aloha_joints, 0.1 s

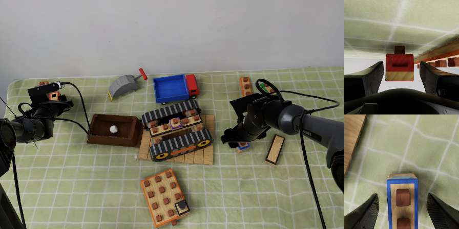R joints 20 110 -64 -2 37 7, 358 -166 25, 16 6 -98, 33 -94 -1, 58. L joints 17 127 -62 1 -29 -4, 516 444 31, 83 24 -51, -28 96 0, 57. Camera 13 -3 711, 54 5 -84, 1 -100 -5
[0.304, 2.211, -1.088, 0.022, -0.509, -0.064, 0.57, 0.345, 1.928, -1.119, -0.039, 0.642, 0.114, 0.58]

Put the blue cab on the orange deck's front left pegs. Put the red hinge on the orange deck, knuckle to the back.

[0.300, 2.212, -1.092, 0.015, -0.508, -0.063, 0.58, 0.346, 1.929, -1.110, -0.050, 0.631, 0.125, 0.58]
